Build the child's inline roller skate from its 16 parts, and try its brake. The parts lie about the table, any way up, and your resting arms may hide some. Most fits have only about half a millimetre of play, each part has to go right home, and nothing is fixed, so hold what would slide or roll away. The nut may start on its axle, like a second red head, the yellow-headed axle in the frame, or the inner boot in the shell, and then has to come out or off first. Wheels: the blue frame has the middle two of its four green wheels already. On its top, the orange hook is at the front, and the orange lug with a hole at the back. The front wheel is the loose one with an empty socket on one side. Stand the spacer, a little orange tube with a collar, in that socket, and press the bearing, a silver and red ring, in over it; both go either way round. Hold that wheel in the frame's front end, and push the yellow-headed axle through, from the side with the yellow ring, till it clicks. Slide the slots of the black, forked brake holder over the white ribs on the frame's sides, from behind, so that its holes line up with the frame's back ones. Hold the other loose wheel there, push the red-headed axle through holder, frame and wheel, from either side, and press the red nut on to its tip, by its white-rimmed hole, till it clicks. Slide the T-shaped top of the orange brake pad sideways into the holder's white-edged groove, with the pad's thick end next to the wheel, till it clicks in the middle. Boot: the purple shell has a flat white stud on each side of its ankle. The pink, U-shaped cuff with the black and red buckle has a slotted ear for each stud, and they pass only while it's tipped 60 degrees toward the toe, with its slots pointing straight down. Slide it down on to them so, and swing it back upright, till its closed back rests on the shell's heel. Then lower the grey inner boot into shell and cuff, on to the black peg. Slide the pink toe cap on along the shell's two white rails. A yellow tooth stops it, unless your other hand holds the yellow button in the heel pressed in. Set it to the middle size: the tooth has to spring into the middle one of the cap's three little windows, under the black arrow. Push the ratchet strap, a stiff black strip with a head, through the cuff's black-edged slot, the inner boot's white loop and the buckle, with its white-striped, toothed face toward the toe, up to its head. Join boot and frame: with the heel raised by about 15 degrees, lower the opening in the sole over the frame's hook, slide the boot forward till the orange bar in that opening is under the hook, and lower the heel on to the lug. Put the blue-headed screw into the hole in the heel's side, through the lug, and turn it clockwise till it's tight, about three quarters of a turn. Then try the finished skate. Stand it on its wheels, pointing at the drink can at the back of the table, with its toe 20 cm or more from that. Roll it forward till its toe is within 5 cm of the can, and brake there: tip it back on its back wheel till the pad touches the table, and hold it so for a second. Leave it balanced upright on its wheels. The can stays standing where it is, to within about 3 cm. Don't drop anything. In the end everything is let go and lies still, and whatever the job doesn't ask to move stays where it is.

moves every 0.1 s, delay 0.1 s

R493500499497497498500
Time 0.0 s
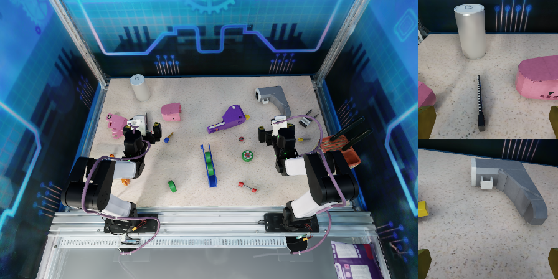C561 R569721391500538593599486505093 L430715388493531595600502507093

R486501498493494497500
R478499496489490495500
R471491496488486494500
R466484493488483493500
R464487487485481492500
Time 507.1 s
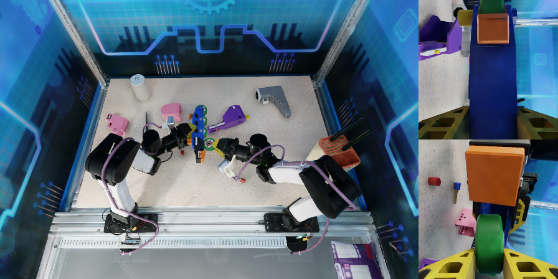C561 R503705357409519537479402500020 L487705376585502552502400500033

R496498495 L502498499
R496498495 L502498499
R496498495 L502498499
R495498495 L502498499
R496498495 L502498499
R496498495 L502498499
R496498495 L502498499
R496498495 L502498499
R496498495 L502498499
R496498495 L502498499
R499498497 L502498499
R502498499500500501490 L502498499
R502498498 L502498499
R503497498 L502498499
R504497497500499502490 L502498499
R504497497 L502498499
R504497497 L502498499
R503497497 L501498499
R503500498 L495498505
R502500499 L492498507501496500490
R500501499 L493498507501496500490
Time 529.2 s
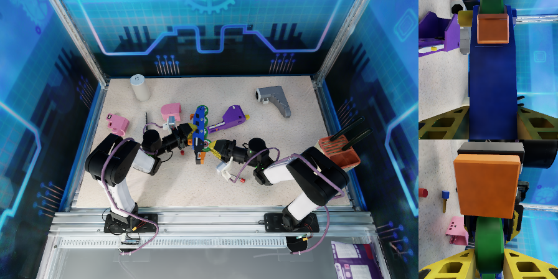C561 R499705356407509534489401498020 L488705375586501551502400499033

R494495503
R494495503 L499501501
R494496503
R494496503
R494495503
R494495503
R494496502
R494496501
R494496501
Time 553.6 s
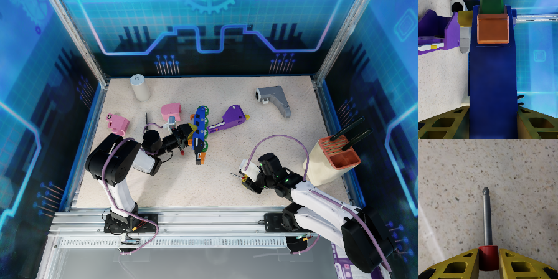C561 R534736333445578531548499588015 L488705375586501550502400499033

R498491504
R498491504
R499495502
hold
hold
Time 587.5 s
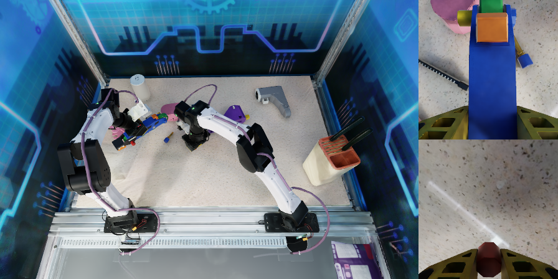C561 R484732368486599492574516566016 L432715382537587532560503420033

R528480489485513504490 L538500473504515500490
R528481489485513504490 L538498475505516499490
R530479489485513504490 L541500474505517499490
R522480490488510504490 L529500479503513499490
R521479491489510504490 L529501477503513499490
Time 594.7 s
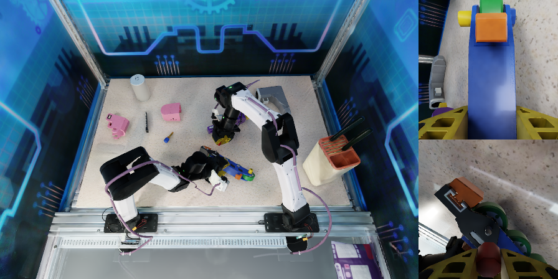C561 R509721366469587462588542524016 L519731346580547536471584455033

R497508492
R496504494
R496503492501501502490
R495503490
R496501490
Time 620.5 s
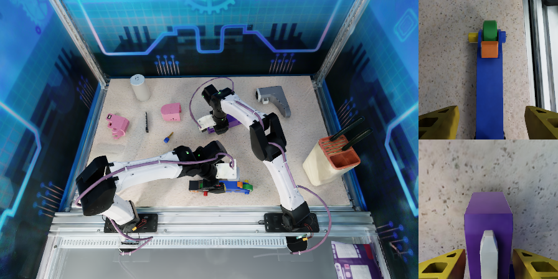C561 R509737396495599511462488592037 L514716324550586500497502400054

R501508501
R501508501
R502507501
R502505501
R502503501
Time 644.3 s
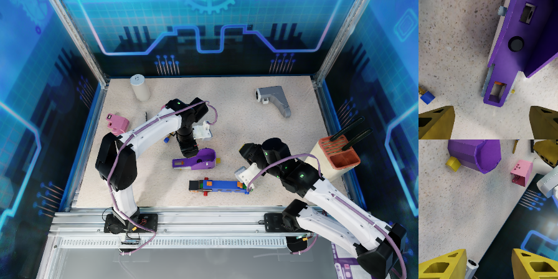C561 R531697345448561560442423527035 L477714359497600503538504408061

L471495517507470498500
L471495517507470498500
L471494517508469498500
L470494517508469498500
L470494517508469498500
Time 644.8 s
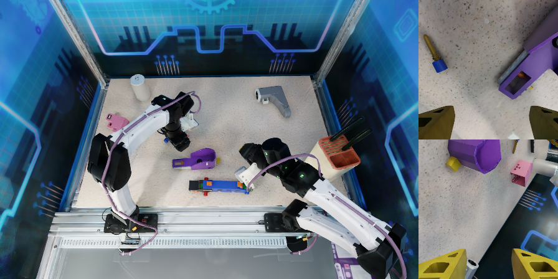C561 R531697345448561560442423527035 L466713365495600506567508426061

L470495517508470498500
L470495517508470498500
L470495517508470499500
L470494517508469499500
L469494517508469499500
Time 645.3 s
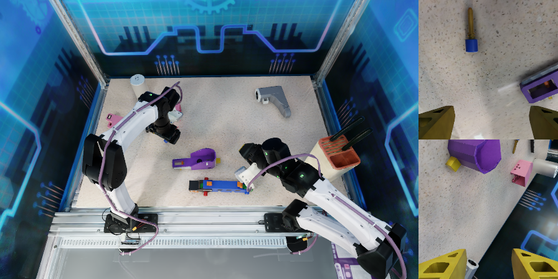C561 R531697345448561560442423527035 L454713370492599508588511454061

L469493518509469499500
L470493519509469499500
L470492520509470499500
L471491521510470499500
L470491523510470500500
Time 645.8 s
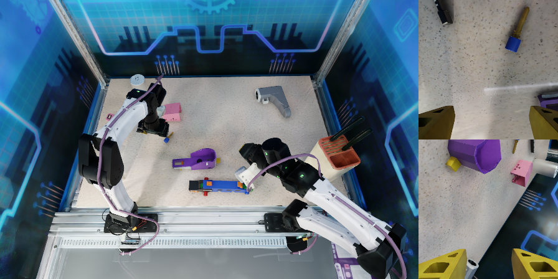C561 R531697345448561560442423527035 L442712373489599508598512488061

L470492524509469500500
L470494524509469500500
L469498524507469500500
L469500522506469500500
L468500522506469501500
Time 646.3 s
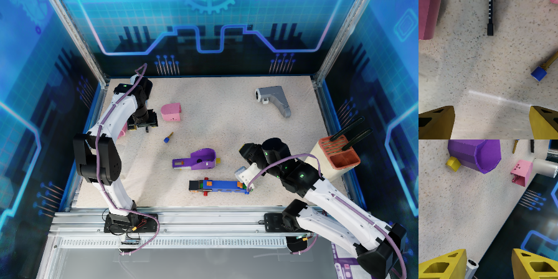C561 R531697345448561560442423527035 L431709380486598512597511523061

L468499520506469501500
L468499518506469501500
L467499516505469501500
L466500515504469501500
L466500514503469501500
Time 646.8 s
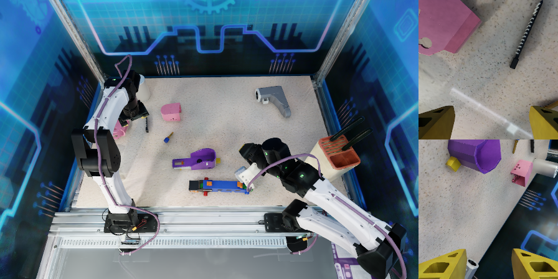C561 R531697345448561560442423527035 L420708388482597513583508556061

L466501512502469501500
L467501511502469501500
L467501510502469501500
L466502509502469501500
L467502508501470501500
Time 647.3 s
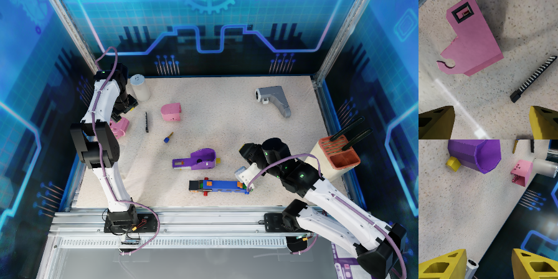C561 R531697345448561560442423527035 L409707394479597511559503581061

L470502506501473501500
L476503503500477501500
L481504501499481501500
L483504500499483501500
L484505500499485501500
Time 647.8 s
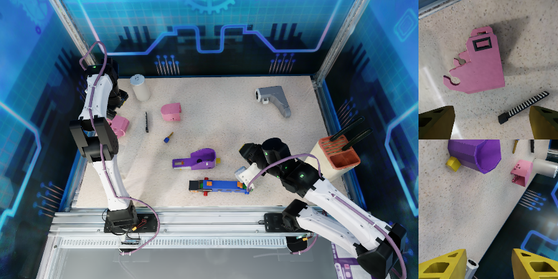C561 R531697345448561560442423527035 L401706399477597509536500593061

L484505499498486501500
L487505498498490501500
L487505499498490502500
L487505498498490502500
L486505500498489502500
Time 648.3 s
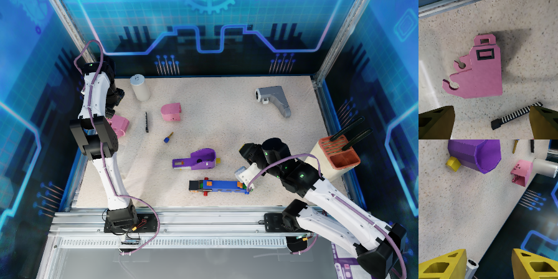C561 R531697345448561560442423527035 L398706400477597508525498597061

L487506498498491501500
L490506497497493501500
L492506495497495501500
L493506496497496502500
L493507496497496502500
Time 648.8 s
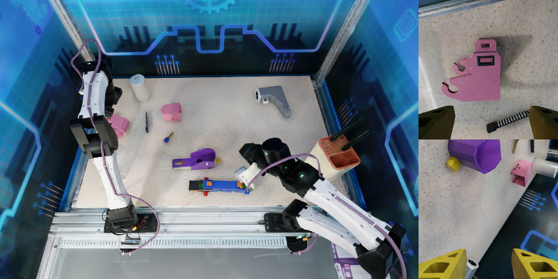C561 R531697345448561560442423527035 L396705401477597507520498598061

L494506496497496502500
L494506497498497501500
L495504498
L497501499
hold
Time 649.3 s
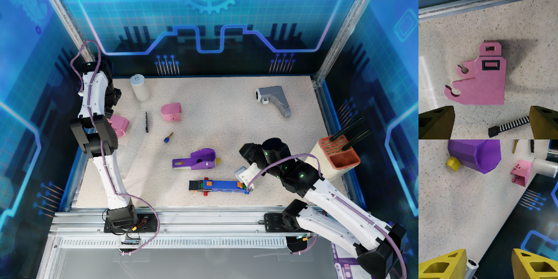C561 R531697345448561560442423527035 L394707400475597504517500599061

hold
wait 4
L497510501
L492518502500500501500
L488524505
L484522509504500503500
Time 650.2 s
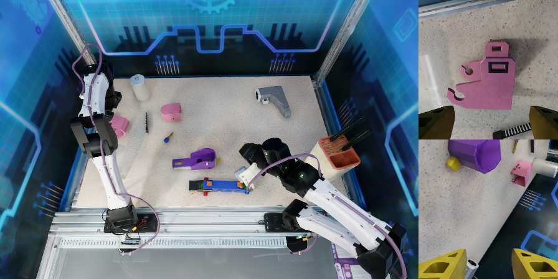C561 R531697345448561560442423527035 L394711398476597500516504599061

L486513511505501503500
L488511512506502503500
L490509513506502503500
L491508510505502502500
L491506510505502502500
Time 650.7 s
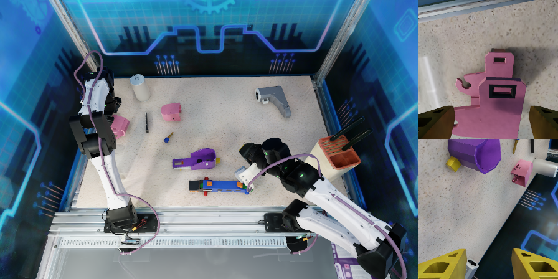C561 R531697345448561560442423527035 L390720398474597500515504599061

L491505510504502502500
L492505508504502502500
L494504508503502501500
L494506506503502501500
L494506507503502501500
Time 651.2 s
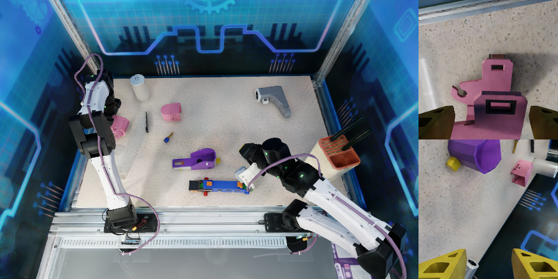C561 R531697345448561560442423527035 L389722399473596502515502599061

L494508507502502501500
L494505507503502501500
L495503507503502501500
L496503506
L496501506
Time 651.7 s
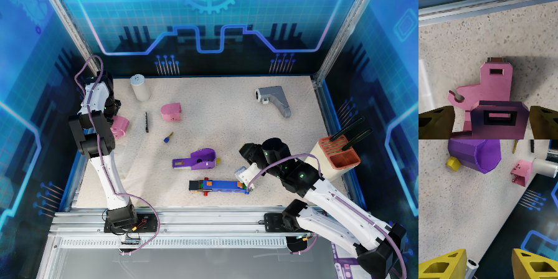C561 R531697345448561560442423527035 L388724399473596502515502599061

L496500506
L497500504
L498501503
hold
hold
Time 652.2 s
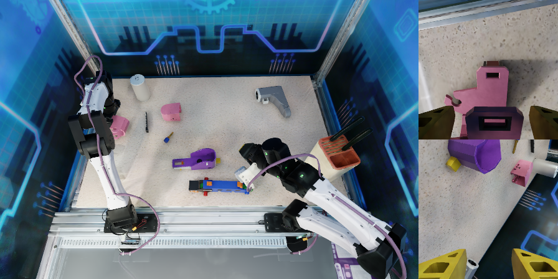C561 R531697345448561560442423527035 L387724400473596504516500599061

hold
hold
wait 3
L500501499499500500465
L500501500500500500465
L500493500500500500481
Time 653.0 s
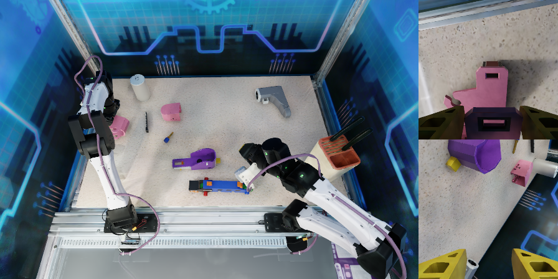C561 R531697345448561560442423527035 L387724401473596504517500599042

L500486500500500500488
L500479501501500500488
L500472501501500500488
L500468499
L501469497
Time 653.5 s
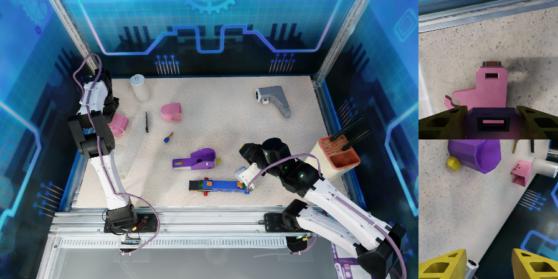C561 R531697345448561560442423527035 L387721402472596506517499599039

L501478495
L501485494
L501490494
L501491496
L501490497
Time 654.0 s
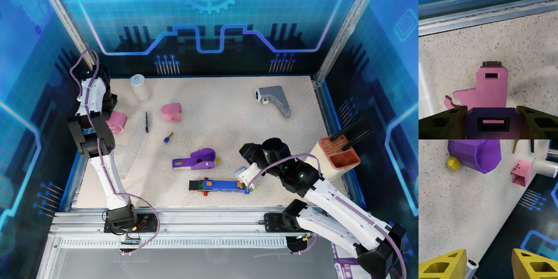C561 R531697345448561560442423527035 L387717402472596505517499599039

L500490498
L500491498
L500493499
L501496499
L501497500
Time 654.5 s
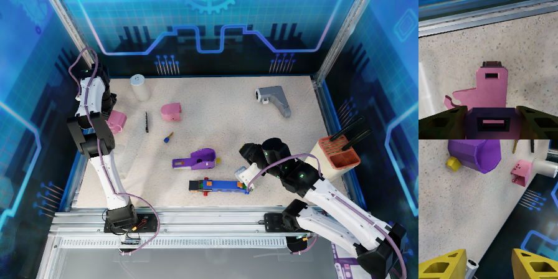C561 R531697345448561560442423527035 L387715401473596505517500599039

hold
hold
hold
hold
R499499500497501503540 L511497497503502498490
R498499500494503507540 L521495493505505496490
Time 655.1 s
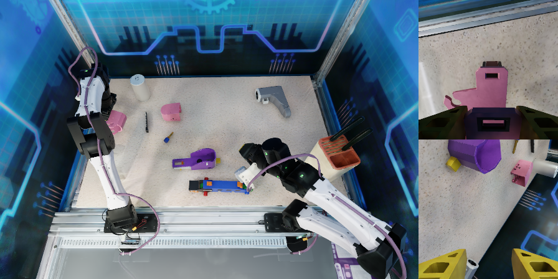C561 R531697345448561560442423527044 L387715401473596504517500599039

R497498500491506511539 L535491489508507493490
R494497499489506515519 L543481491514509491490
R493496498490505514510 L542475500517509492490
R492495499490505515500 L544475502519510491490
R491494499489505516500 L545480501518510490490
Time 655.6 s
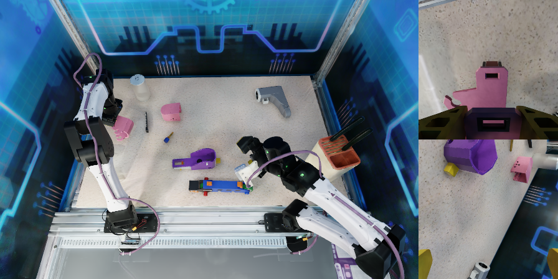C561 R531698345446561559452421538091 L397714393480598508523497597039

R491494500489506517500 L547484498517511489490
R491493500489506518500 L550482498518511489490
R490493499489506518500 L551480499519511488490
R491494499488506518500 L552479499520511488490
R491495499488506518500 L552478499520511487490
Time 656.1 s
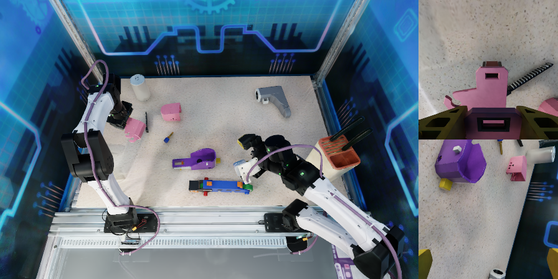C561 R529696345441558556470420552091 L414710387493597524534480592039

R491494499488506518500 L552479498519511487490
R491494499488506518500 L553479498519510486490
R492495499491504514500 L539483502516507489490
R492495499491504514500 L540482501516507488490
R492495499491505515500 L542481500516507488490
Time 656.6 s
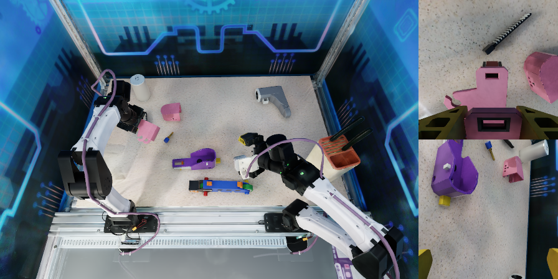C561 R528696345437556554487424563091 L429706383506593536542465584039

R492494499490506517500 L550480496517509486490
R493494500492504513500 L541480499515507488490
R493494500492504514500 L540479500516507487490
R492492500492504515500 L542479499517507486490
R492492500490505517500 L550479495518509485490
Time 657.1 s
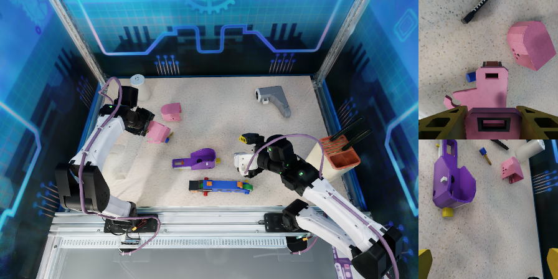C561 R527696345434554553500430571091 L441703379517589543546454576039

R493493500492504514500 L542479498515507487490
R493492500492504514500 L541476501516507486490
R493492499492504515500 L543476500517507485490
R492492499491505517500 L549476494518509484490
R493492499493504514500 L541476497515508486490
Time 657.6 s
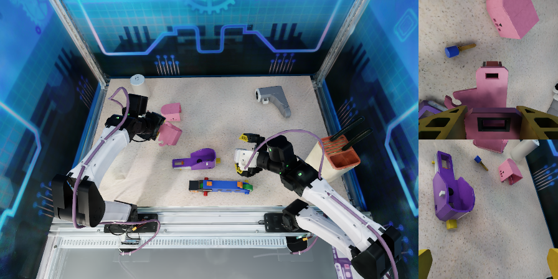C561 R525696345431550552514439578091 L454701375528582550548443566039

R493489500493504514500 L541472499516507485490
R493487499493504516500 L544472498517508484490
R492487499492505517500 L551472493518510483490
R493489498494503514500 L540473496516508485490
R493488499494504515500 L540470498517507484490
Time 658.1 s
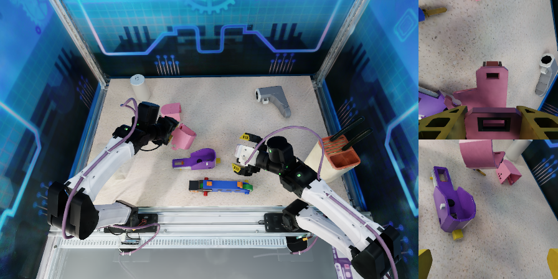C561 R524695346429547553528450582091 L468698370541574554549432555039

R493487499493505516500 L543469496517507483490
R493488499492505517500 L548468492518509483490
R492487499490506520500 L550465491519509482490
R491486498489507522500 L547463494519508481490
R491486498492505519500 L536465497517505483490
